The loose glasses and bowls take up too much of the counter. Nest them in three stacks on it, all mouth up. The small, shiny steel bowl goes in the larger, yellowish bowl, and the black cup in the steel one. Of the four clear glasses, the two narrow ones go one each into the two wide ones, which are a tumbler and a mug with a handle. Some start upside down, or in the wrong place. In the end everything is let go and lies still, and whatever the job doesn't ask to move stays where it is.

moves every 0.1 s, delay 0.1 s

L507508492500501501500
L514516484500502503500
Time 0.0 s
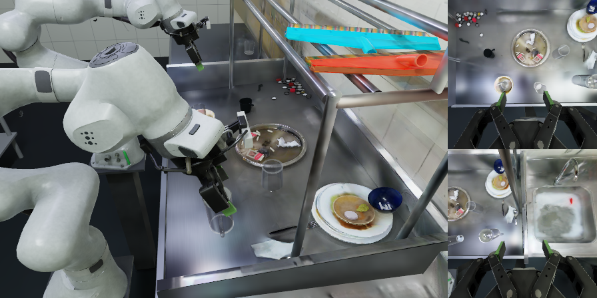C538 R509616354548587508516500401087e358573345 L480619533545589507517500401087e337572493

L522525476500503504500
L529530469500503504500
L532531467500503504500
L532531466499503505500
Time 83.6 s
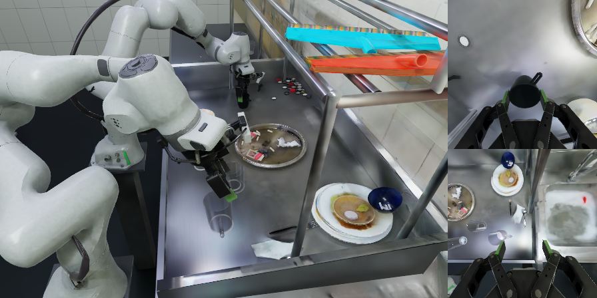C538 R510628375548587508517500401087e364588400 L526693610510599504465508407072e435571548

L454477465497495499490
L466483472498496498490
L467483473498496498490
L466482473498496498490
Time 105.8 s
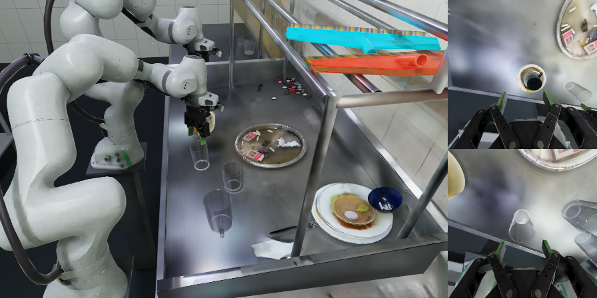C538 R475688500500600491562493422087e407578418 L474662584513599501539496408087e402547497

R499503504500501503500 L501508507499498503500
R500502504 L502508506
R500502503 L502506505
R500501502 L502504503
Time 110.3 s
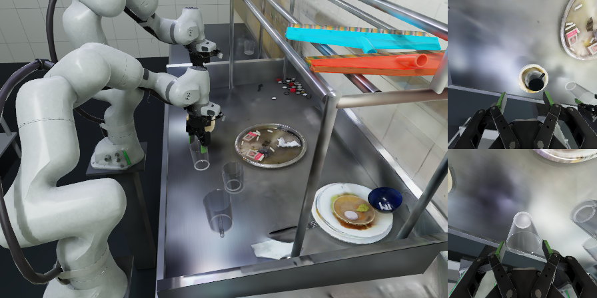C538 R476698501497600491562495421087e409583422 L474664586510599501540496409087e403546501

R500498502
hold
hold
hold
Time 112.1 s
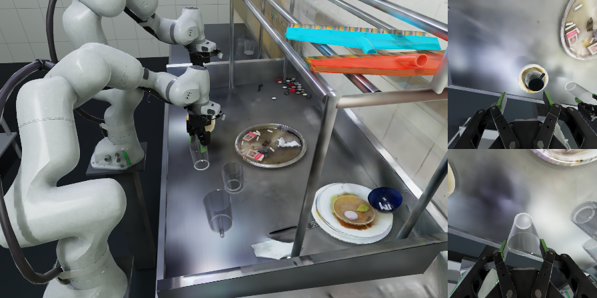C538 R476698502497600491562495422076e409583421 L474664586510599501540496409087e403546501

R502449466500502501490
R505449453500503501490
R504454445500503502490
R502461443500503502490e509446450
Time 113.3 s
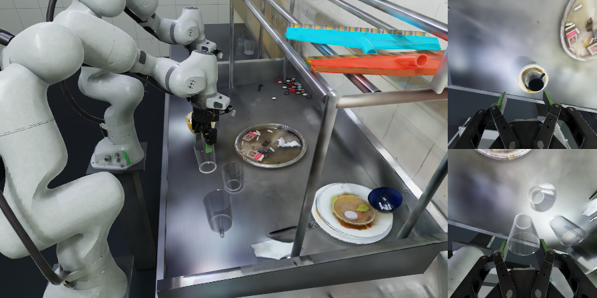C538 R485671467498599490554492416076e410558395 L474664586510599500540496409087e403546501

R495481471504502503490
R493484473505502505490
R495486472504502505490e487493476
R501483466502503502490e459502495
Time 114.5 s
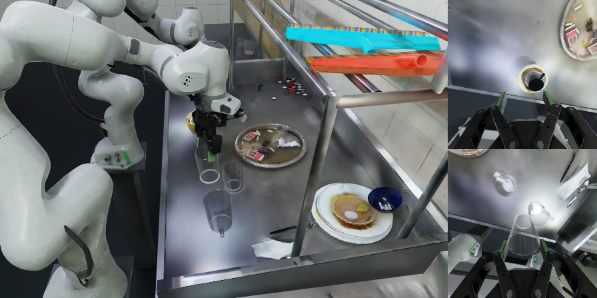C538 R490652433493600495546499411076e394554380 L474664586510599500540496409087e403546501

R512499464499504498490
R512508468499504497490
R509510474499504498490e490513518
R508508482499503498490e493511517
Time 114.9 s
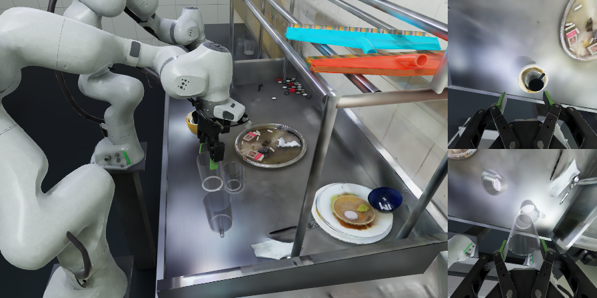C538 R493652423493600495543499410076e388558384 L474664586510599500540496409087e403546501

R509508488499502498490
R509508492498501497490
R508508496499501497490
R508508497499501497490e497508514
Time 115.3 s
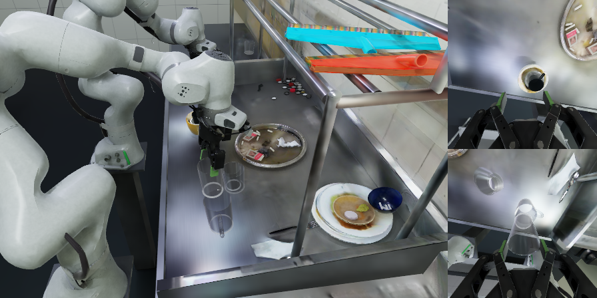C538 R493655420492600496541499409076e388559387 L474664586510599500540496409087e403546501

R508508497e498508514
R509508496499501497490
R509507495498501497490
R508504495498501497490
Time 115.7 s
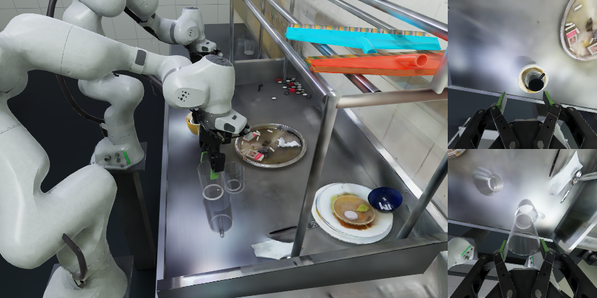C538 R493658420492600496540500408076e388560388 L474664586510599500540496409087e403546501

R507502496499500497490
R507500497
R507499497
R507498497
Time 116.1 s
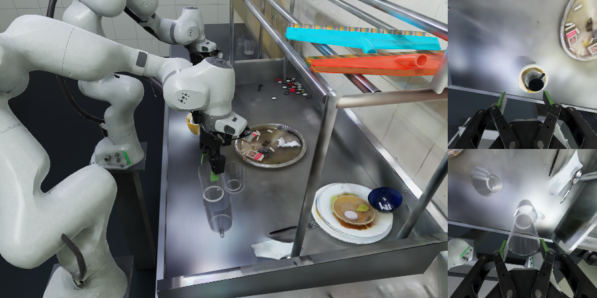C538 R494659420492600496540500408076e388561389 L474664586510599500540496409087e403546501

R507498497
R506499497
R504499497
R502500498
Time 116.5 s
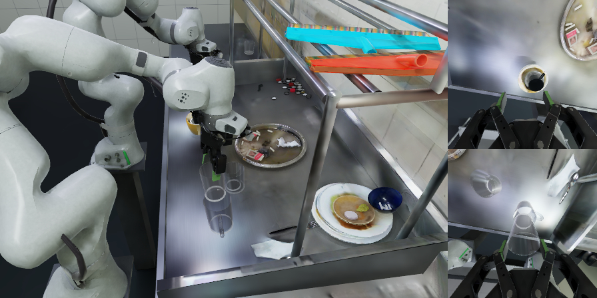C538 R495659420494600496540498408076e387561390 L474664586510599500540496409087e403546501

hold
hold
hold
hold
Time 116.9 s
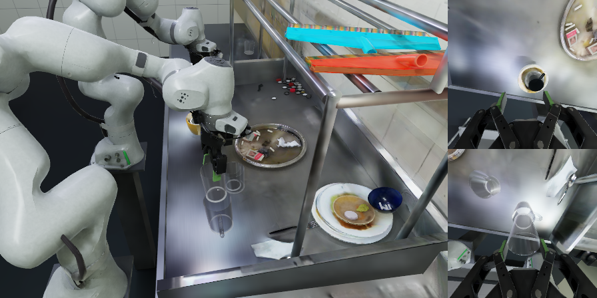C538 R495659419495600495540497408076e387562390 L474664586510599500540496409087e403546501

hold
R501509501
R502518501
R502526500
R502530500
R502531502
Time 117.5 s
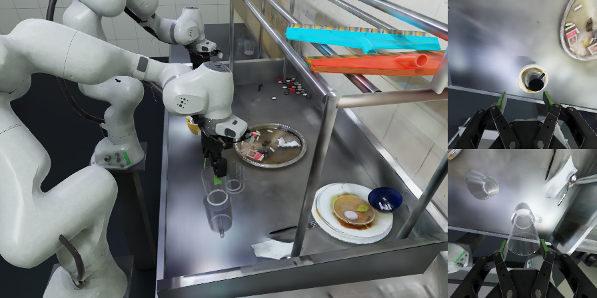C538 R496663419497600494540496408076e387562392 L474664586510599500540496409087e403546501

R502531504501500503490
R501531506502500504490
R501531507503500504490
R501531507504500504490
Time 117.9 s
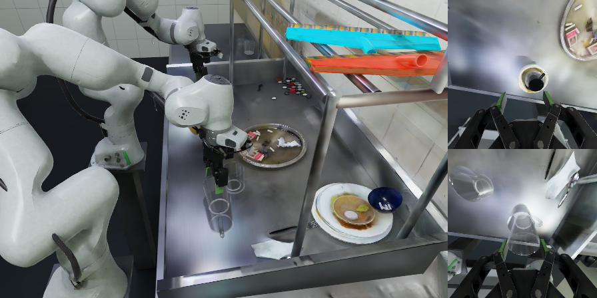C538 R497672417498600492539493408076e390563394 L474664586510599500540496409087e403546501

R501531507504500503490
R500522507504500503490
R499520507503500503490
R499518507503499503490
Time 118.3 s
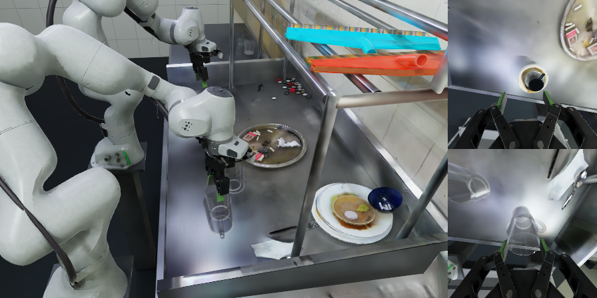C538 R498680417497600492539494408076e396561396 L474664586510599500540496409087e403546501

R499518507503499503490
R498514507504500503490
R498512508504500503490
R498511508504500503490
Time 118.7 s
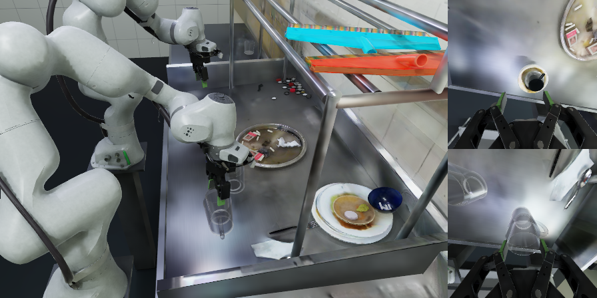C538 R499684417497600492539493408076e399561397 L474664586510599500540496409087e403546501

R498511508504499503490
R498511508504499503490
R497511508504499503490
R497509509504500502490
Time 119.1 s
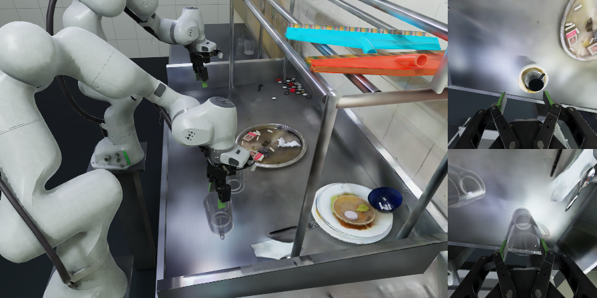C538 R499687417497600491539493408076e402561397 L474664586510599500540496409087e403546501

R497506509504500502490
R496503509504499502490
R496502509504499502490
R496501509504499502490
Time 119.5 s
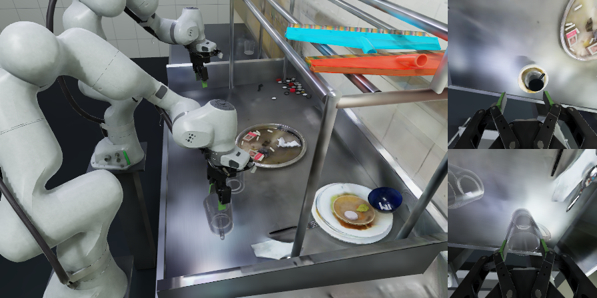C538 R499689417497600491539493408076e403561398 L474664586510599500540496409087e403546501

R496501509504499502490
R496501508504500503490
R495501507503500503490
R496501505502500502490
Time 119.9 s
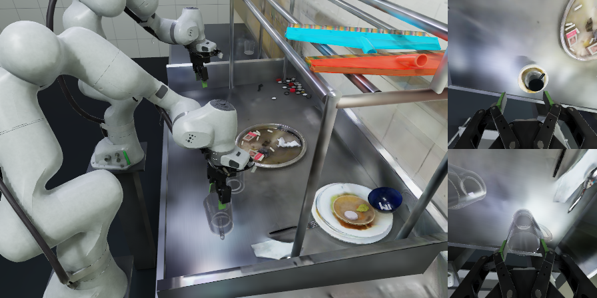C538 R499689418496600493539495408076e404560397 L474664586510599500540496409087e403546501

R498500503
hold
hold
R501499498
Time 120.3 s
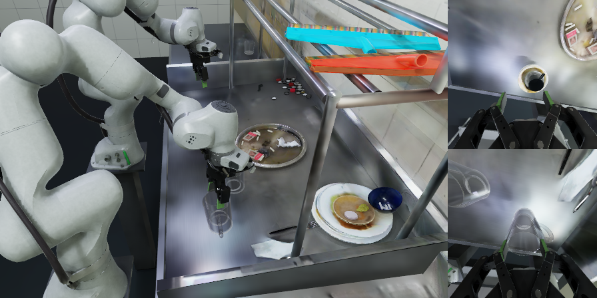C538 R498689420494600496539499408076e406558395 L474664586510599500540496409087e403546501

R502499497
R502499497
R502499497
R501499498
R501499498
hold
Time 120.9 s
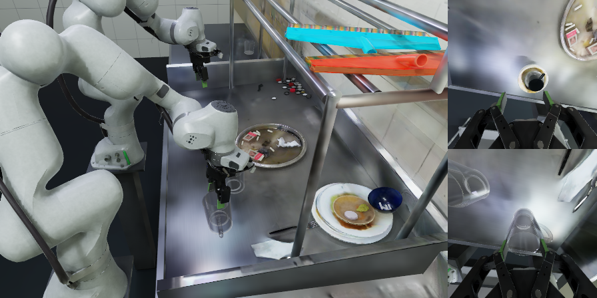C538 R498689419494600496540498408076e406558395 L474664586510599500540496409087e403546501

hold
hold
hold
R501499499499500500514
R501499499500500500511
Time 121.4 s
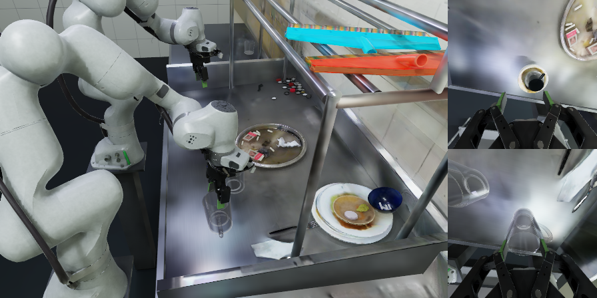C538 R498689419495600495540498408076e406558395 L474664586510599500540496409087e403546501

R500499499500500500512
R500499499500500500509
hold
R498501499
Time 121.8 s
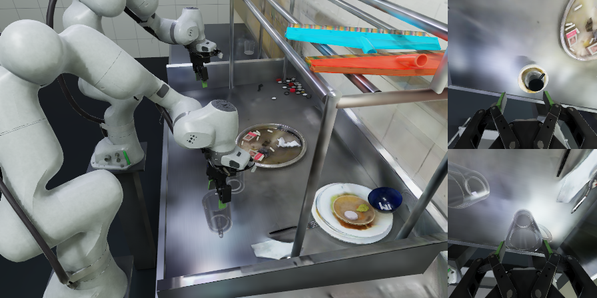C538 R499689419495600495540498408087e406558395 L474664586510599500540496409087e403546501

R497501499
R497501499
R497501500
R498501500
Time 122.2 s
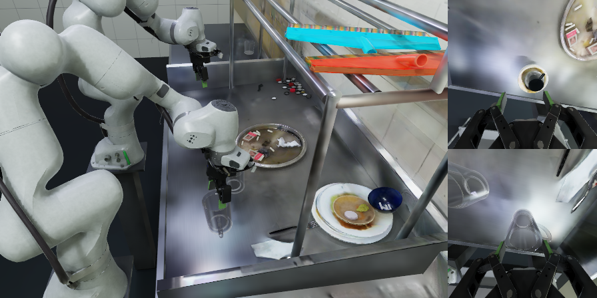C538 R499689419495600495540497408087e406558395 L474664586510599500540496409087e403546501

hold
R498487500
R496473499
R486456498
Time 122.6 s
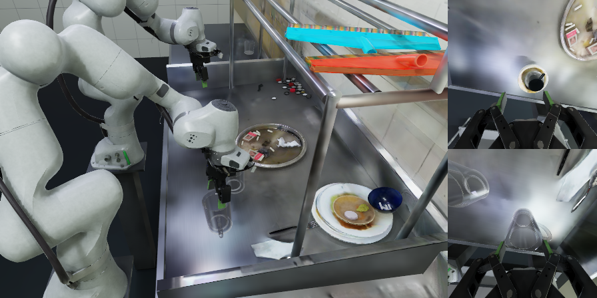C538 R498688419494600495539498408087e404558394 L474664586510599500540496409087e403546501

R477445497
R465443495
R457446491497499497500
R460457489496500496500
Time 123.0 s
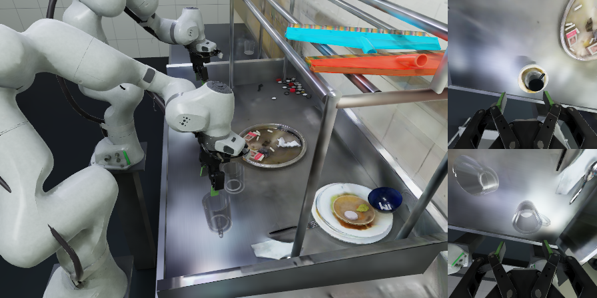C538 R491672420491600498540502408087e392559389 L474664586510599500540496409087e403546501

R466467487496500496500e431541500
R481482488497501496500e453534506
R493493490498502497500
R501500495
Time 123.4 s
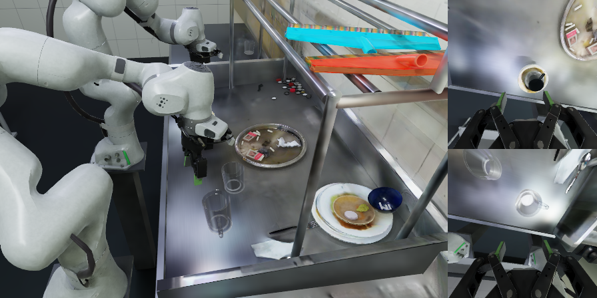C538 R481661417494600494541497409087e374567386 L474664586510599500540496409087e403546501

R502504499
R502506502503500501500
R502506503504500501500
R502505503503500501500
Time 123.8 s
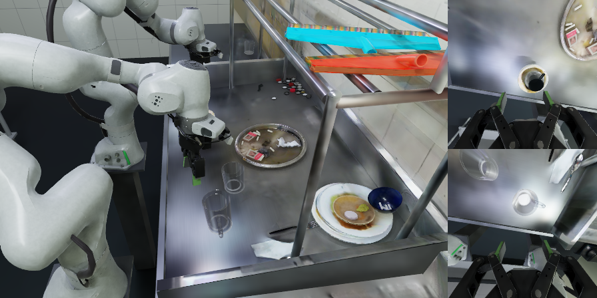C538 R480660416495600493539495408087e371570387 L474664586510599500540496409087e403546501

R503504502
R503503501
R502502502
R502501502
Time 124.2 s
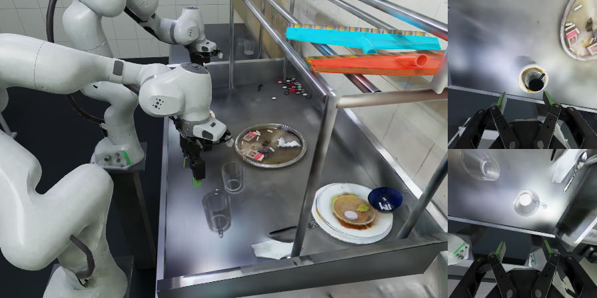C538 R481662416494600495539498408087e371570388 L474664586510599500540496409087e403546501

R501500502
hold
hold
hold
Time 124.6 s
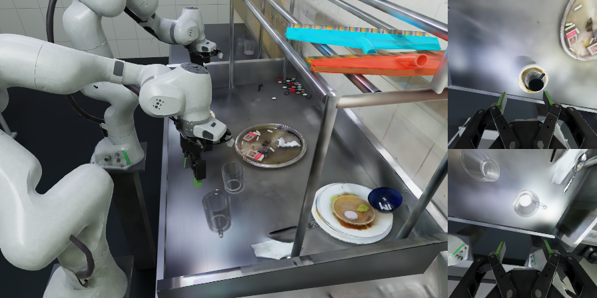C538 R481662416495600495539497408087e371570388 L474664586510599500540496409087e403546501

hold
hold
hold
hold
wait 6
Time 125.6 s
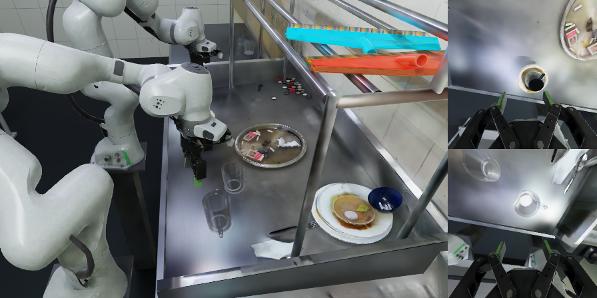C538 R481662417495600495540498408087e372570388 L474664586510599500540496409087e403546501

done
